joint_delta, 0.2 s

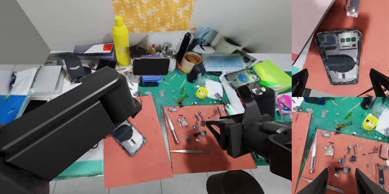R joints -37 47 59 -109 -55 -39 52, 465 -220 117, 59 15 -79, 24 -97 -1, 41. L joints 57 -4 -68 58 74 85 -76, 492 46 50, -14 -9 -99, 60 -80 -1, 95. Camera 364 -4 422, 52 -9 -85, -6 -100 7

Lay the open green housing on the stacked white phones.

R500500500500500500500501 L500506504496502497500501
